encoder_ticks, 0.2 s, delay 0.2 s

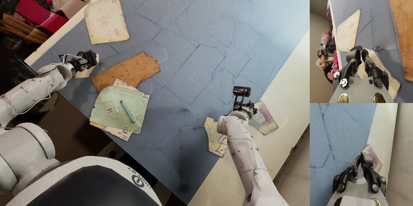R joints -9 -69 -26 -57 -21 36 25, 661 -210 45, 81 -16 -57, 26 -76 59, 0. L joints 124 -40 -105 -91 86 -3 4, 356 560 49, 86 8 -50, -33 -67 -66, 0. Camera 216 22 882, 18 15 -97, 64 -77 0
1949,1258,1755,1395,1809,2457,2329,0,3460,1591,856,1017,3023,2010,2095,0

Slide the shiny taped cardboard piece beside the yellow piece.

1934,1316,1743,1438,1788,2466,2290,1,3460,1591,856,1017,3023,2010,2095,0
